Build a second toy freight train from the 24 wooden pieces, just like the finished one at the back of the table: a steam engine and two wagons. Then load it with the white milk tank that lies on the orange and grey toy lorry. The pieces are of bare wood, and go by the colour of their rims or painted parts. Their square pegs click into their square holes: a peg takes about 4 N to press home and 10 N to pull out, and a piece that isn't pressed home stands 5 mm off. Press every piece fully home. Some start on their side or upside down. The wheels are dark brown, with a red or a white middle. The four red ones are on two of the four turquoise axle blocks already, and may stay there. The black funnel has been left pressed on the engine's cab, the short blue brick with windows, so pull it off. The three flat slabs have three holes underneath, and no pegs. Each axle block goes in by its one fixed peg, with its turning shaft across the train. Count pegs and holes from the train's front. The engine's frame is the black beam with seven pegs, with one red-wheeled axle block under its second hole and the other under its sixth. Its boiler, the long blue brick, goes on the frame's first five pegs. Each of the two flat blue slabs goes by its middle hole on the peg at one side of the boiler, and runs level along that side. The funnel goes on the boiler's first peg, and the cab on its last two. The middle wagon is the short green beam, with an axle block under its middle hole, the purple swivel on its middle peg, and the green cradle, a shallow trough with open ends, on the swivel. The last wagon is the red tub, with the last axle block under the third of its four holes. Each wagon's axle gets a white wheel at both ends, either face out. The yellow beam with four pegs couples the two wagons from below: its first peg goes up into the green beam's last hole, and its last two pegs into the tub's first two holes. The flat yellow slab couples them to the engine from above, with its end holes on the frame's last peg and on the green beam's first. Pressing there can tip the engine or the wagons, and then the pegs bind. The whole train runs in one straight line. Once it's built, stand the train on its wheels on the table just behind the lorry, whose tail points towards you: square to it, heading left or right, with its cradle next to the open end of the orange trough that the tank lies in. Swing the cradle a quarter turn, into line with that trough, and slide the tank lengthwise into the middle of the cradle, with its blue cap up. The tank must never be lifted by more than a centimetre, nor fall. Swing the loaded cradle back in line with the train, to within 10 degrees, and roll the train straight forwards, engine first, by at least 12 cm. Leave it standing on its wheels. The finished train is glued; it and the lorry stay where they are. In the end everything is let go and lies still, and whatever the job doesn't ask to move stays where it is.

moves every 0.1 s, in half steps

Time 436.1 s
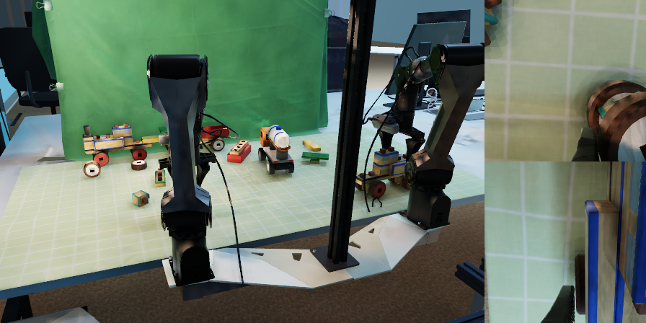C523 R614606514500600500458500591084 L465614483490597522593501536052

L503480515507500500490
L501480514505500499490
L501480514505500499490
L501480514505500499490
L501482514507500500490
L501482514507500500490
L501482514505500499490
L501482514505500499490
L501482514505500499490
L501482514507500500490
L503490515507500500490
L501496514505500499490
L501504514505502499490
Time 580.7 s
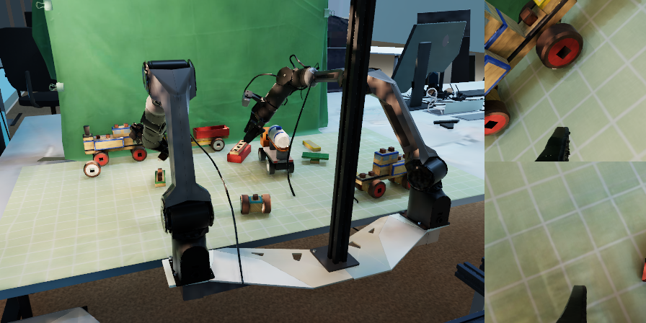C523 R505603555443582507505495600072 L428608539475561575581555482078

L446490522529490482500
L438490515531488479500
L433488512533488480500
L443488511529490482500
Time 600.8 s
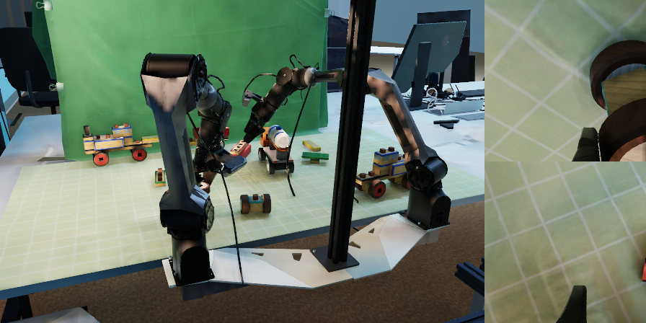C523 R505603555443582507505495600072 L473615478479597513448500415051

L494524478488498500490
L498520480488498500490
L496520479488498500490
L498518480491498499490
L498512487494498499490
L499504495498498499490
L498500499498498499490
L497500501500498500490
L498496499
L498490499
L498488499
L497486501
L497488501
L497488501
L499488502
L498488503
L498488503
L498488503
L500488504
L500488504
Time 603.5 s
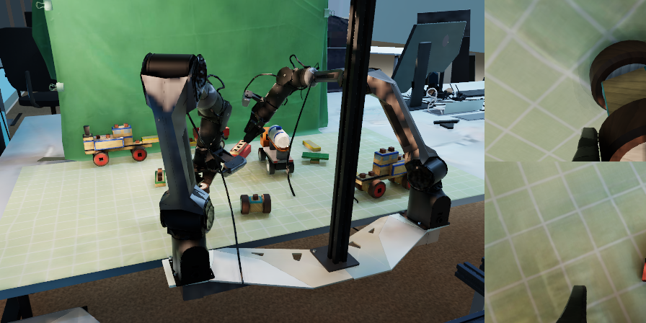C523 R505603555443582507505495600072 L473615477478597511448498414051

L500478507
L500478507
L500480507
L500484507
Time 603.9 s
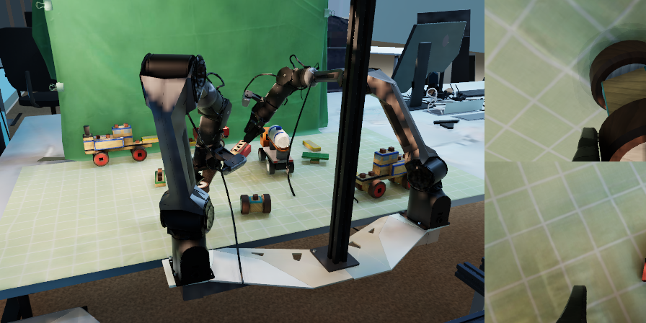C523 R505603555443582507505495600072 L473614477478597511448498414051

L502486508
L501486510
L501486510
L499486509
L500486507
L500486507
L500486507
L502488508
L502488508
L500490507
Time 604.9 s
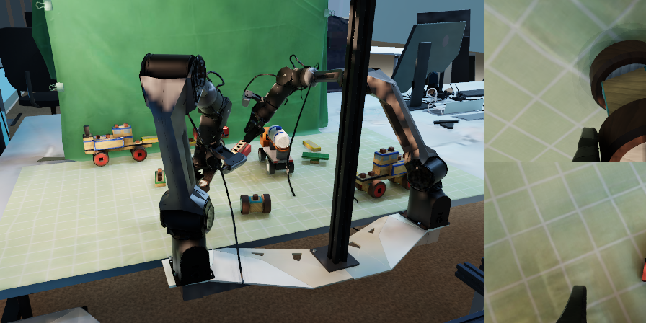C523 R505603555443582507505495600072 L473613477478597512448499414051

L500490504
L501490505
L501492505
L501492505
L501492505
L500492504
L500492504
L500492507
L501492505
L501492505
L500494504
L500492504
R523482504497510498500 L501498505
R546462508493520496500 L501504505
R552460510493524496500 L501506505
R565458508491526495500 L500510504
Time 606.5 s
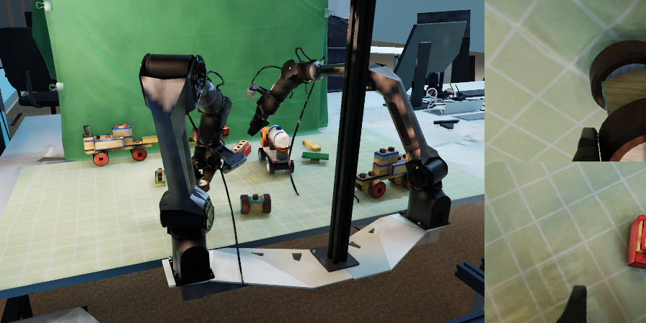C523 R510597557444582511514497599072 L473613477478597512448499415051

R571460505490528494500 L500516504
R577460503488530493500 L500518504
R581458501488532493500 L500514504
R583458497489534496500 L500508504
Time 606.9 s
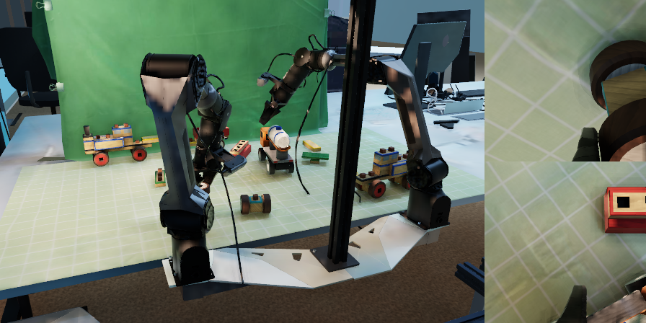C523 R522588558447584516530501595072 L473615477479597512448499415051

R581462496489532496500 L499504506
R582464494489534496500 L499504506503500499522
R583466493490534494500 L499504506503500499522
R578470490490532494500 L500504504502500501515
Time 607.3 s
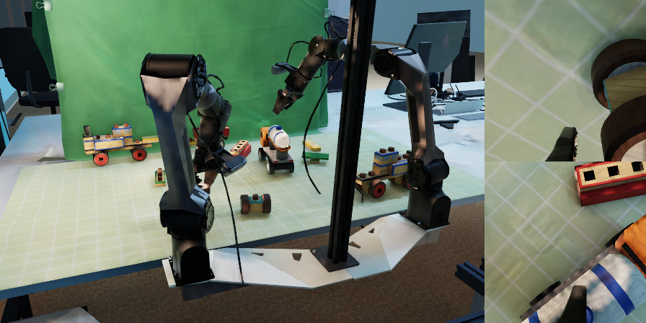C523 R534580557452585522547505588072 L473615477479597512448500415071

R583480488488536493486 L500504504
R589488487486540492486 L498504503
R569498489488532493492 L498504503
R569518494486532492500 L498504503
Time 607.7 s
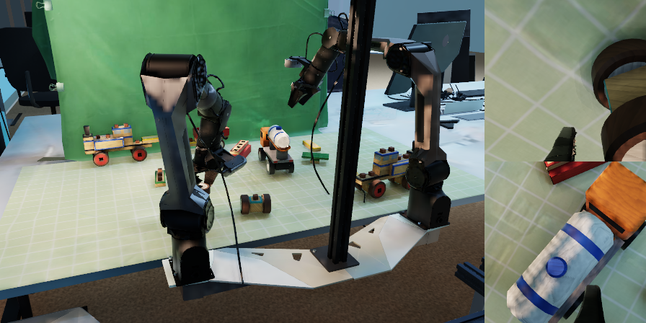C523 R546576556458587526564508577058 L473615477479597512448500414071

R572538496483536490500 L498504503
R575560495479538488500 L502484501
R571570497478538487500 L508464498
R554560499483530490500 L510460499
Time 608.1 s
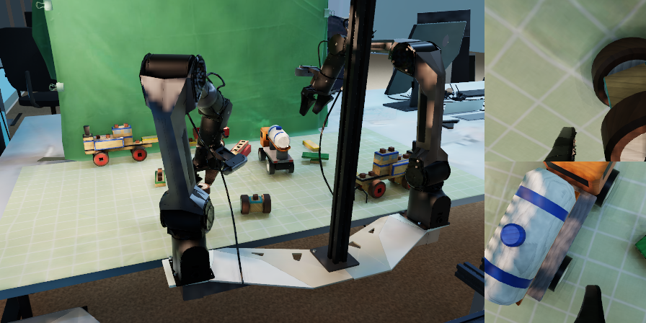C523 R556584554468592522578512562058 L473613477479597512448499415071

R551560500483530490500 L515452502502498497507
R554564499484530488500 L518450506503496495507
R549558499485528489500 L519454507503496495500
R552564493485528489500 L527468525507486488500
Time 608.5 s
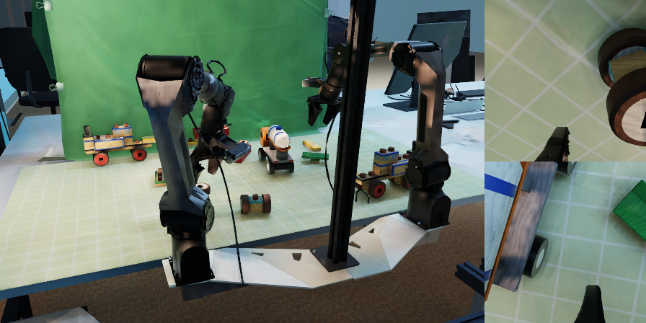C523 R564593553476595518587513548058 L475607479480597513450502414078

R556568491484530488500 L534482545510478483500
R552562491485528489500 L532490549511476481500
R554562487486530487500 L536496558512474479500
R557566485485530486500 L538498566515470479500
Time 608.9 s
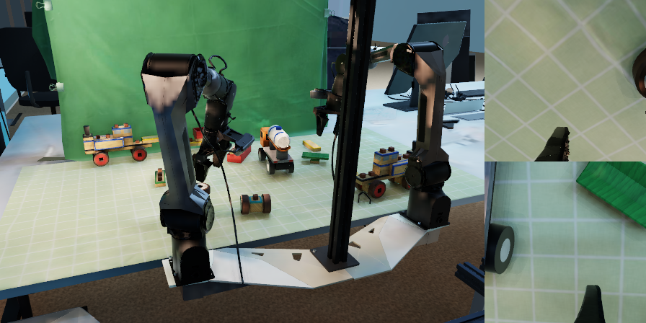C523 R572601551483598514594511533058 L480606485486598515461509408078

R553562485486528487500 L536496565514472480500
R556562479485528486500 L534496569515472479500
R559564474483530485500 L535496571514470476500
R555560474485526486500 L532496568515472479500
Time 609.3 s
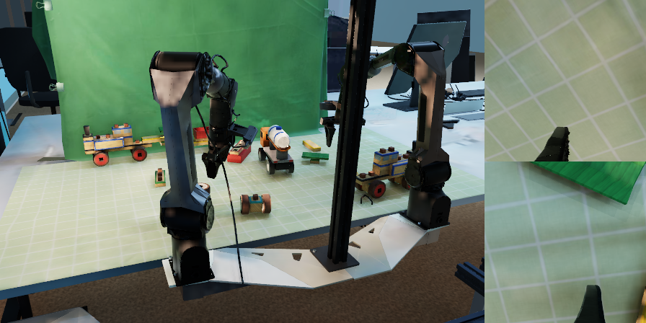C523 R580609547491599508598508517058 L485606494494598519476517404078

R557562470485528486500 L536496574514468476500
R559562467483528485500 L538498582516466472500
R545548475488522488500 L528496567513472478500
R528532484492512491500 L528496572516470477500
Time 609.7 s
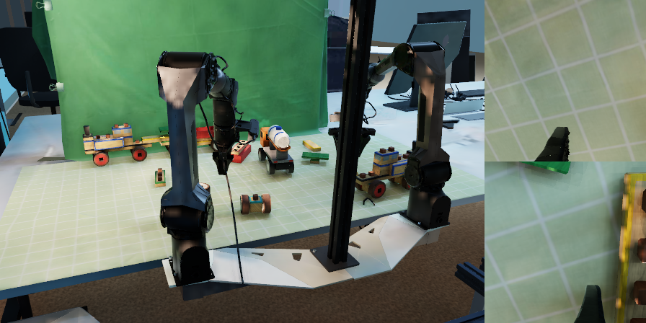C523 R587616542497600501600503502058 L490607504501597524494524403078

R513518494497504494500 L530496580514466476500
R508514498 L525494565512474479500
R506514497 L523494571513470478500
R506514497 L525496580515466474500
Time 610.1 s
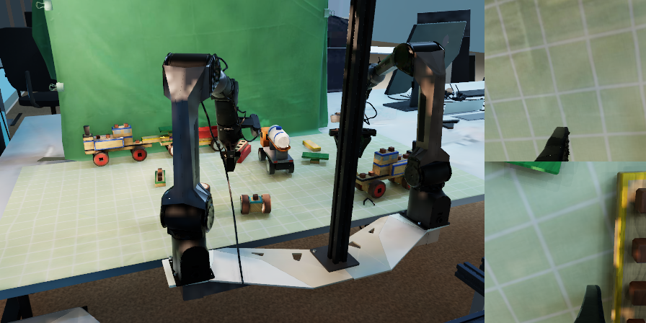C523 R588616542498600502600502501058 L493608514507596529511528405078

R506514497 L528498595515460470500
R506514497 L528498599517458466500
R506514497 L523496599517456466500
R506514497 L520496600516456465500
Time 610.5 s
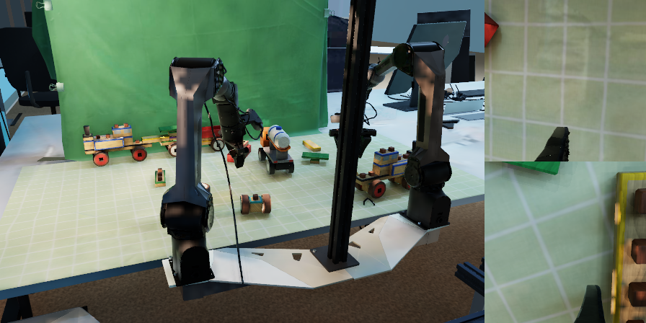C523 R588617542499600501600501502058 L497610527514592537536530412078

R505512496 L516496600516456465500
R502506497 L514496599516456465500
L511498597516456465500
L506496596516456465500
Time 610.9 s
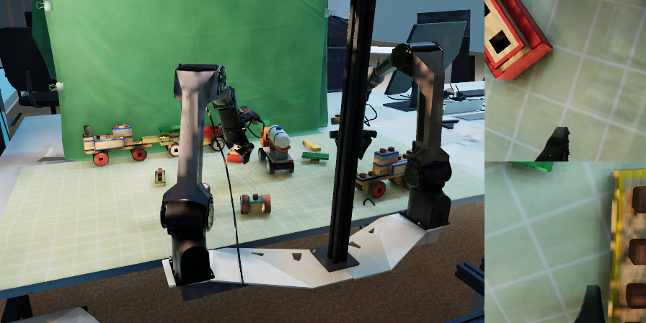C523 R589618542500600501600500502058 L499613541519587545560526424078

L502498596516456465500
L498496594516456465500
L497498593516456465500
L494496589515458467500
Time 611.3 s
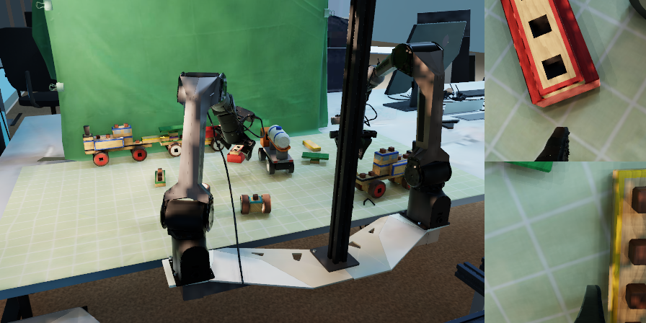C523 R589618542500600501600500501058 L499616554522581554579517442078

L494492566512470475500
L491490559511474477500
L491490555512474479500
L491490555512474479500
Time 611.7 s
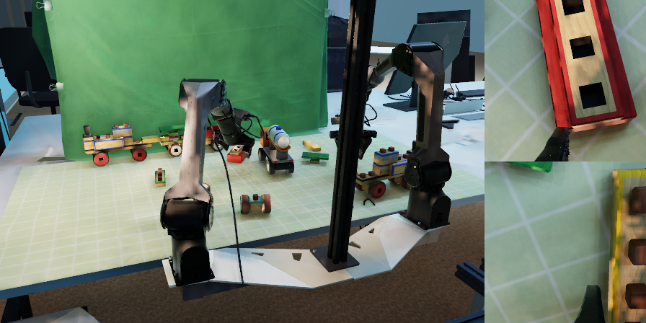C523 R589618542500600501600500501058 L499618561523577559588509454078

L492488546510478483500
L490486541511482485500
L491484536510484487500
L491484536510486487500
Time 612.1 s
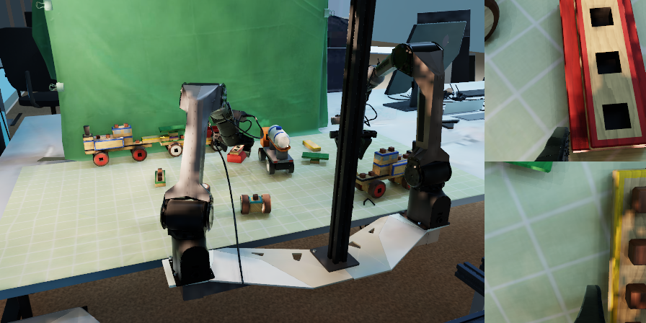C523 R589618542500600501600500501058 L498620566522575562592504461078

L492484534510486487500
L491484532509486489500
L491484532511486490500
L491484527509488492500
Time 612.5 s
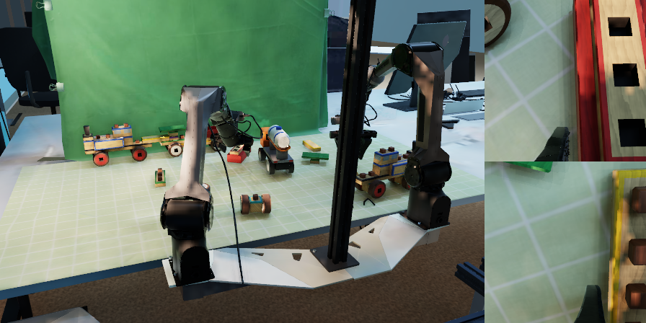C523 R589618542500600501600500501058 L497621568522573564594500467078

L491482523510492494500
L493480519507494495500
L494478518508496498500
L495478516508496498500
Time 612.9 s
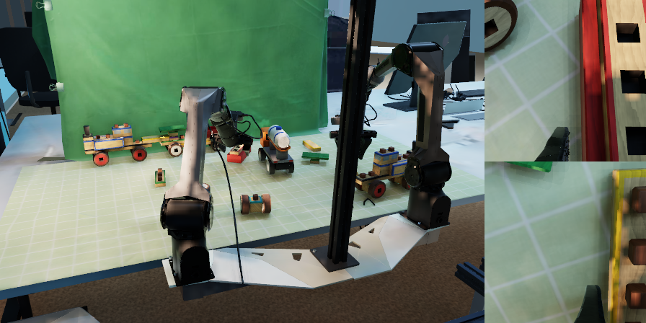C523 R589618542500600501600500501058 L497621569522573565595499468078

L496480514506496497500
L496482514506496497500
L495480513508496498500
L495482513507496500500
L495482513507496500500
L496482511505498499500
L496482511507498500500
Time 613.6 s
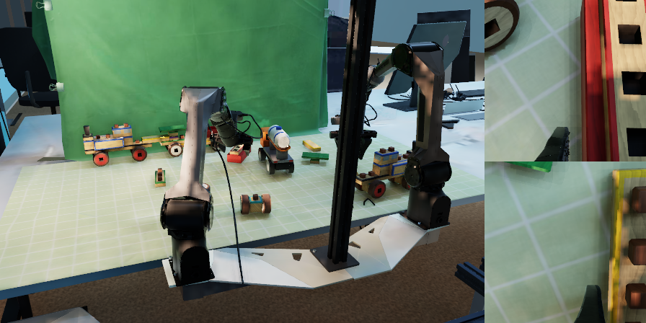C523 R589618542500600501600500501058 L497621569522572565595499469078

L496482511507498500500
L496482511507498500500
L496482511507498500500
R500518500 L498488527507498500500
R498534499 L500494539507498500500
R496540502502498501500 L500498544507500500500
R495528504 L498496531
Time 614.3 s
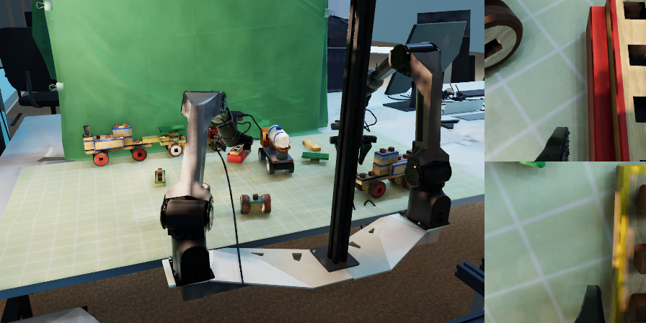C523 R589623541500600499600500501058 L497622574522571567595499469078

R496522507 L503498523
R497520505 L504496521
R497520505 L504496521
R496518502 L505498519
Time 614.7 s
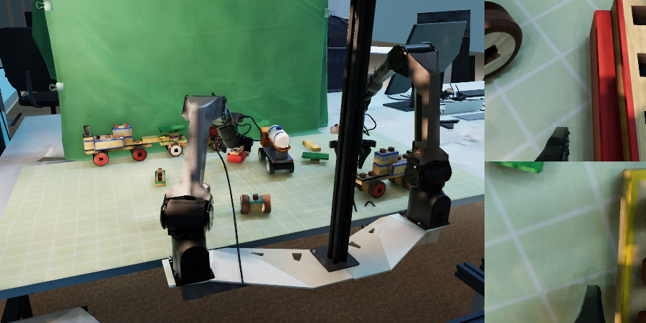C523 R589626542500600500600500501058 L498624576522571567595499469078

R496514502 L502496517
R496514502 L504494516
R497516505 L506494517
R497514505 L505492515
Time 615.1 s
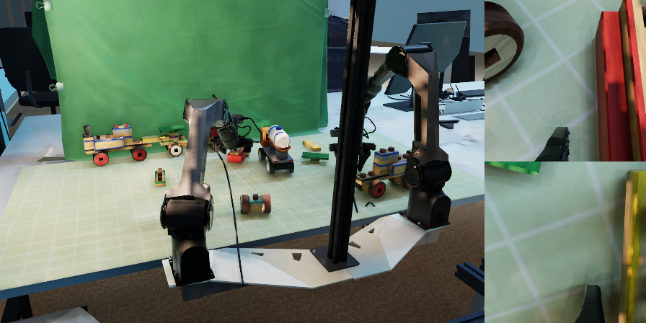C523 R589629542500600500600500501058 L497626578522571567595499470078

R496508502 L506490510
R496502502 L505486507
R496500502 L506484506
R496500502 L506484506
R496500502 L506484506
R496500502 L505484507
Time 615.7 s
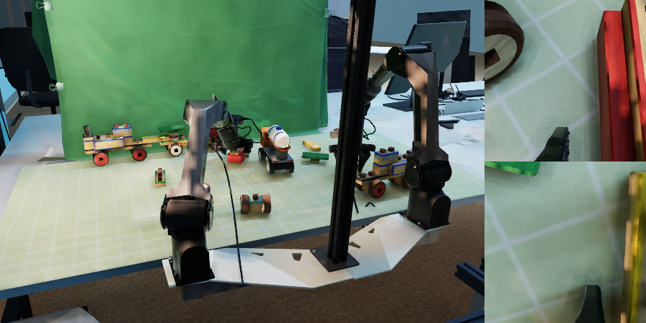C523 R589629542500600500600500501058 L498626579522571567595499470078

R496500502 L505484507
R496500502 L504486505
R498498503 L503490502
L503492502
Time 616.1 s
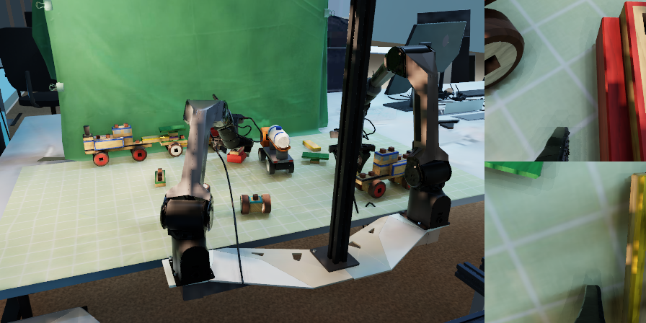C523 R589629542500600501600500502058 L498625579522571567595499470078

L503492502
L503492502
L502490504
L502492504
L502492504
L502492504
L502492504
L502492504
L502492501
L502496501
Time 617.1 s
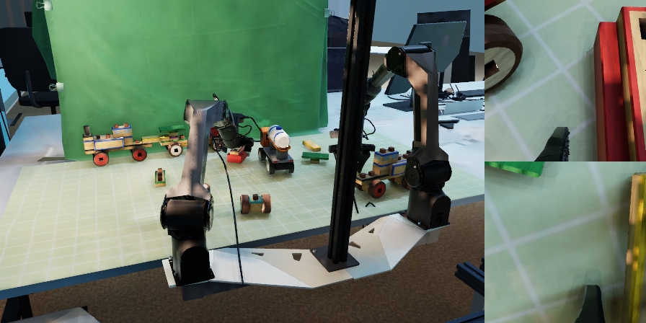C523 R589629542500600501600500502058 L498625579522570568595499470078

hold
L500496500
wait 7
R500500500497500501461 L500500500
R500500500498500499461 L499502497
R499502497498500499475 L500504496
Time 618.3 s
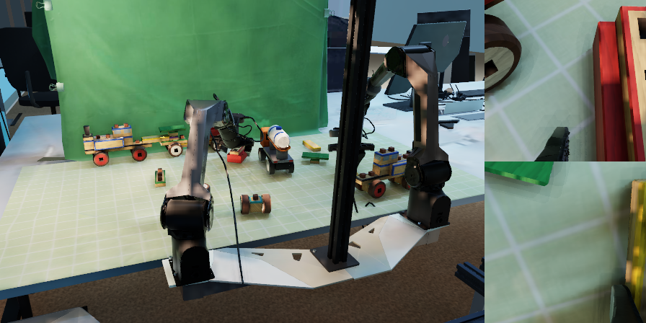C523 R588629543499600502600501503031 L498625579522571567595499469078

R502504497498500499490 L499508495
R502504497498500499490 L499504497
R502504497498500499490
R502504497 L502498501503500499462
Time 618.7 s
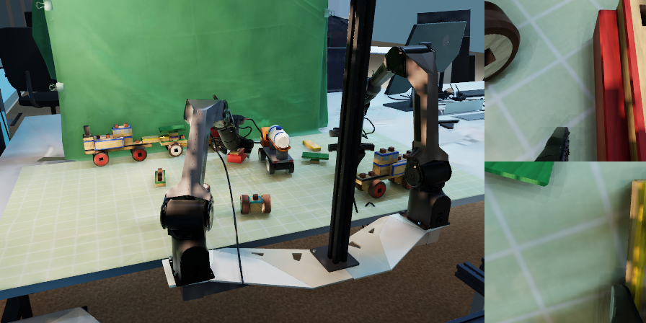C523 R588629543499600502600501503031 L498626578522571567595499469072

R502504497 L501498503503500499462
R502504497 L501498503503500499475
R502502497 L501498503501500498489
R502502497 L499498502501498498489
R502502497 L499498502501498498489
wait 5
R499480497
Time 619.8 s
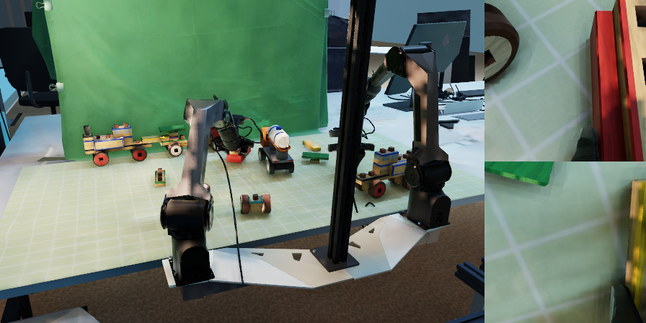C523 R588629542500600501600500503031 L498626578522571567595500469052

R498458496
R477448484500498500490
R454444476503496502490
R435458464503494502490
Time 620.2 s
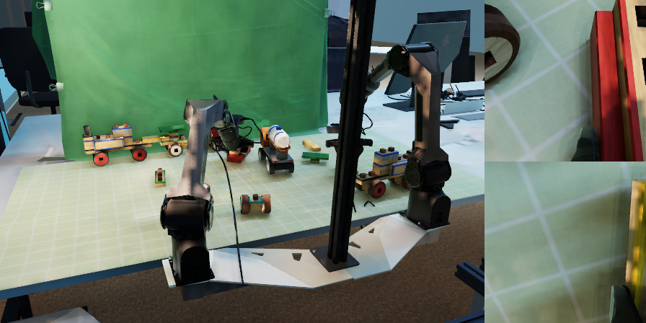C523 R584624539500600499600500505031 L498626578522571567595499470052

R428472456503492502490
R428480453503494502490
R433482447503494502490
R439486441503494502490
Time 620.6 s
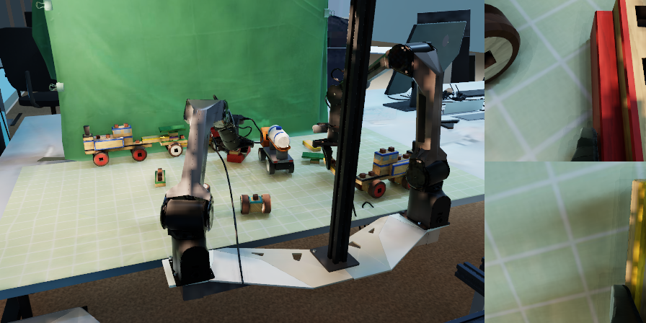C523 R572621530499600499600501510031 L498626578522571567595499470052

R447488444502494501490
R466488464
R477502475
R483514481504498500490
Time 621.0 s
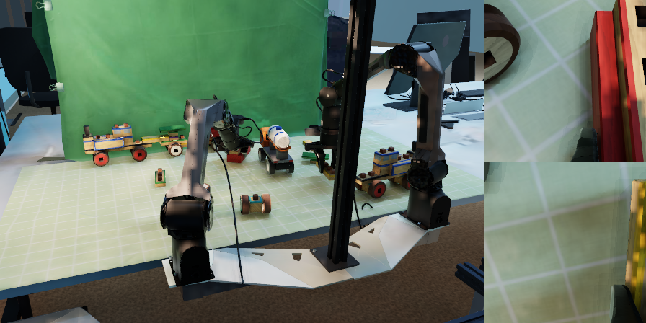C523 R566622523500600498599500512031 L498626578522571567595499470052

R487516486
R490518497
R495520504
R496522507
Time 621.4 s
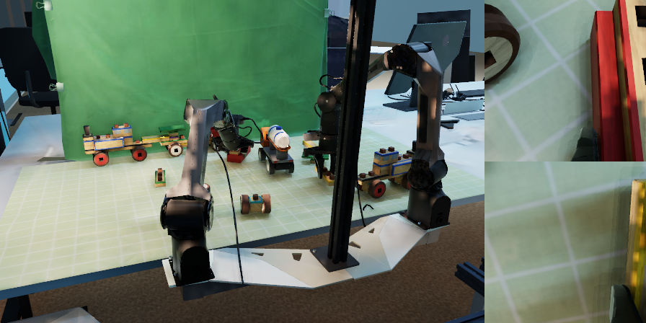C523 R565625521500600499599500513031 L498626578522571567595499470052

R499516506
R498514508
R499514506
R499512506
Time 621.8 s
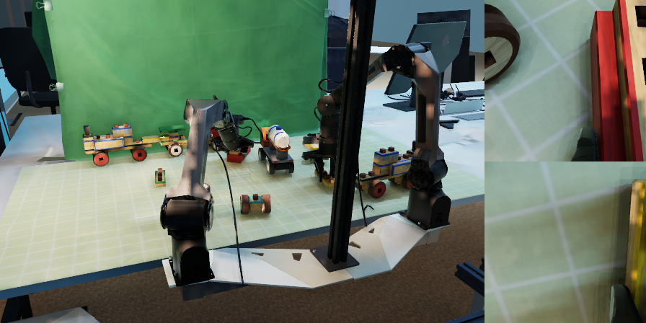C523 R565627521500600499599500513031 L498626578522571567595499470052

R499512506
R498514508
R498510508
R499506506
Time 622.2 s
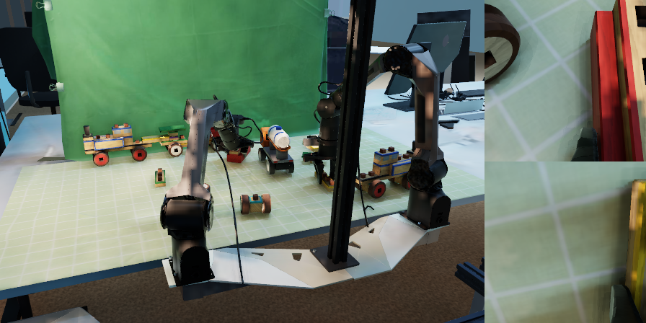C523 R565629521500600499599500512031 L498626578522571567595499470052

R499504506
R499504506
R499504506
R499504506
R499504506
R499504506
R500504504
R498502503
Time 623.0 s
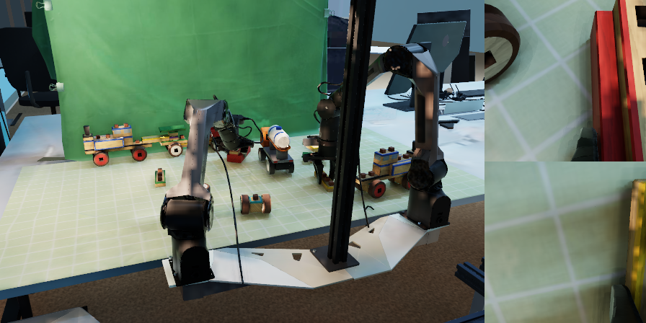C523 R565629521500600500599500512031 L498626578522571567595499470052

hold
hold
R499502502500500500522
R499502502500500500522
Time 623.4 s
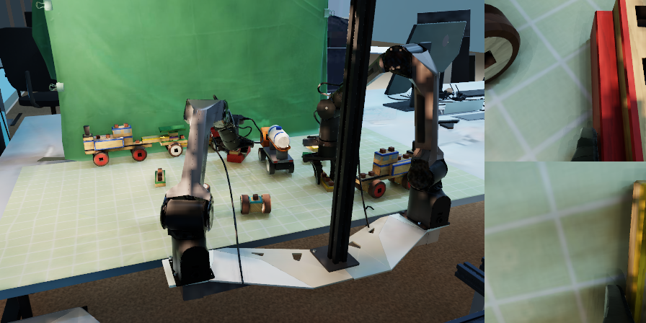C523 R565630522499600500599500512044 L498626578522571567595499470052

R500500500500500500514
hold
R503496499
R503496499
R503496499
R501496498 L503478499
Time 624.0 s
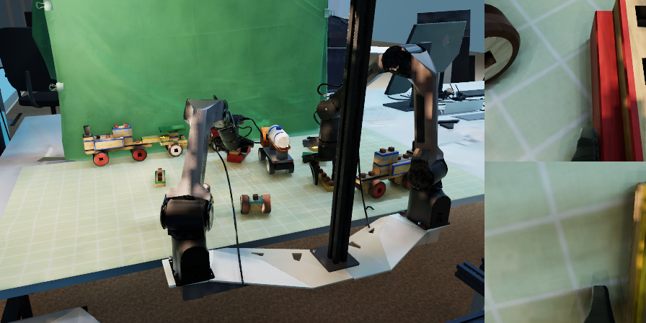C523 R565630522499600501599500512051 L498626578522571567595499470052

R501494498 L503454499
R501494498 L509430492503498495490
R501496498 L518414485505494491490
R501496498 L520434486502494492490
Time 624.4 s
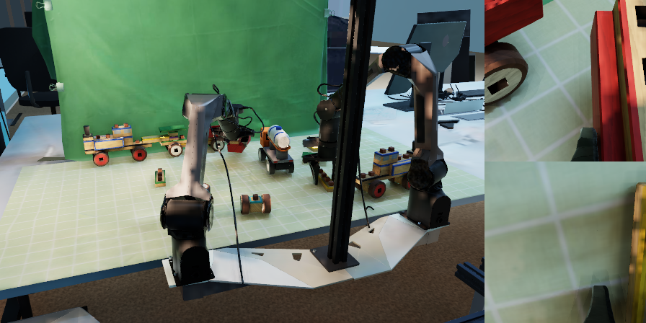C523 R565630522499600501599501512051 L499614578522567571596496473052

R501494498 L527444477502494489490
R501494498 L532448470501492487490
R503494499 L536440463502490480490
R503496499 L528450475504492486490
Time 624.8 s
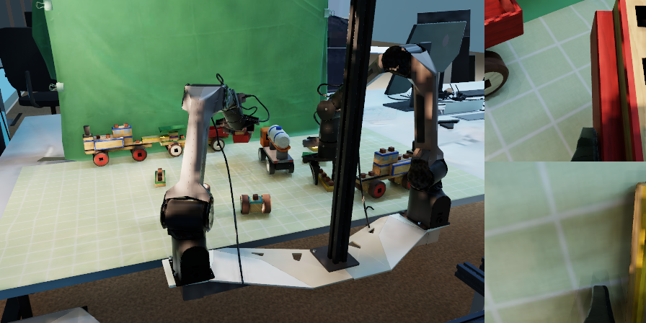C523 R565630522499600501599501512051 L503604574524565572597488478052

R501494498 L528446475506490485490
R501494498 L527442469506490482490
R501494498 L531434463508488479490
R501494498 L525448473506492485490
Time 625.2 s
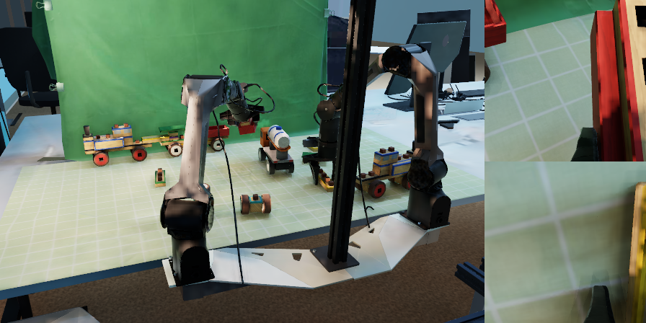C523 R565630522499600501599500512051 L507594569526559576596478484052

R501494498 L524448470507492483490
R503494499 L524446463507492481490
R502496501 L529438454507490476490
R500496500 L524450467506492482490
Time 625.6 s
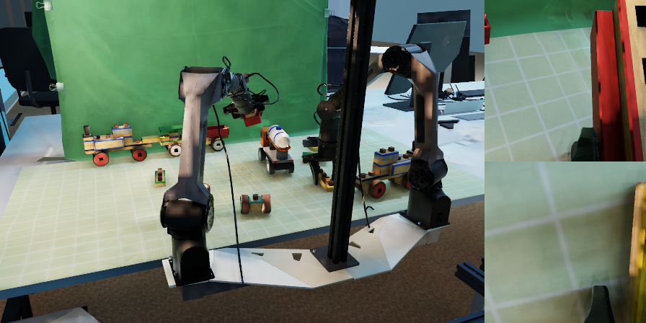C523 R565630522499600501599500512051 L511585563528554580594468489052

R500496500 L523450465507492481490
R500496500 L522450458505494480490
R500496500 L524444447505492475490
R501496498 L519454463506496482490
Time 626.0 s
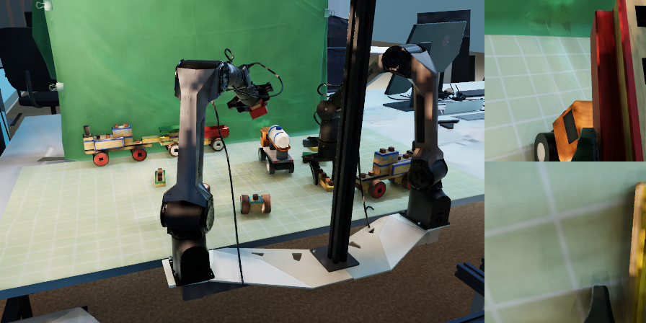C523 R565630522499600501599500512051 L514576556530548582590456493052

R500496500 L519454460506494478490
R500496500 L518454453506496478490
R500496500 L523448441505494471490
R500496500 L522442434507494467490
